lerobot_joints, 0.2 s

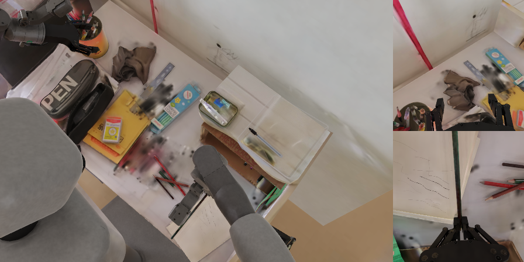R joints 65 29 -103 -93 -38 -23 63, 333 -85 50, 2 1 -100, -14 99 1, 4. L joints 30 33 -45 -112 -13 38 -60, 362 431 238, 74 -32 -59, -40 -92 -1, 72. Camera 123 -260 1218, 25 27 -93, 73 -68 0
{"right_j1.pos": 65.1, "right_j2.pos": 29.4, "right_j3.pos": -102.7, "right_j4.pos": -93.5, "right_j5.pos": -38.4, "right_j6.pos": -23.4, "right_j7.pos": 63.0, "right_grip.pos": 6, "left_j1.pos": 29.9, "left_j2.pos": 32.7, "left_j3.pos": -45.4, "left_j4.pos": -112.4, "left_j5.pos": -13.0, "left_j6.pos": 38.4, "left_j7.pos": -59.7, "left_grip.pos": 100}

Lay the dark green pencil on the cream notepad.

{"right_j1.pos": 64.9, "right_j2.pos": 31.1, "right_j3.pos": -102.7, "right_j4.pos": -92.2, "right_j5.pos": -35.2, "right_j6.pos": -17.2, "right_j7.pos": 63.6, "right_grip.pos": 0, "left_j1.pos": 29.9, "left_j2.pos": 32.7, "left_j3.pos": -45.4, "left_j4.pos": -112.4, "left_j5.pos": -13.0, "left_j6.pos": 38.4, "left_j7.pos": -59.7, "left_grip.pos": 100}
